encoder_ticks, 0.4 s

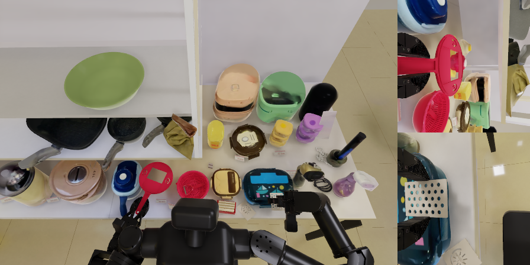R joints -102 -117 99 -133 49 -65 48, 250 -416 97, 31 -1 -95, 2 100 0, 63. L joints 92 23 30 -146 30 -24 -13, 224 274 159, 92 -34 -21, -35 -94 0, 26. Camera -126 -30 1321, 55 2 -83, 2 -100 -2
882,721,3178,537,2607,1303,2589,63,3095,2315,2388,384,2391,1773,1900,26

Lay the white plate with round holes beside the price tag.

884,665,3129,602,2778,1207,2382,50,3095,2315,2388,384,2391,1773,1900,0
